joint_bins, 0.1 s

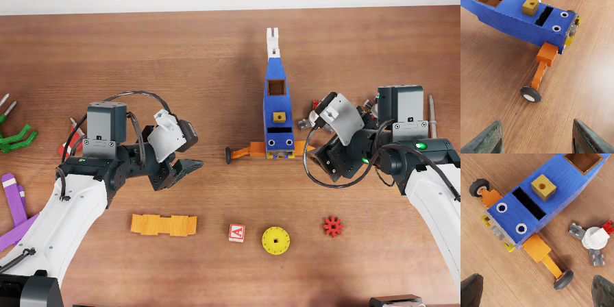R joints 3 78 54 -35 -25 -36, 327 -159 161, 44 46 -77, 72 -69 0, 77. L joints -7 84 46 -18 44 43, 317 91 144, 32 -74 -59, -90 -42 4, 50. Camera 24 20 904, 36 0 -93, -3 -100 -1

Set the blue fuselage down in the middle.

134 127 126 133 137 141 210 131 120 127 122 124 123 136
